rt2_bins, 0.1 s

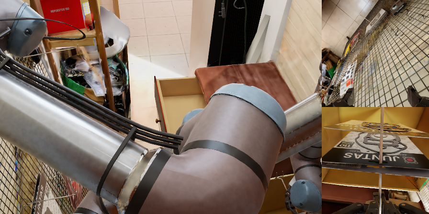R -235 -424 40, 56 -28 -78, 45 89 0, 5. L 381 147 605, 48 0 -88, 0 100 0, 88. Camera -328 329 1075, 47 -54 -70, -75 -66 0

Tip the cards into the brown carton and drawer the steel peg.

0 127 129 128 122 117 128 255 128 128 128 128 128 128 0
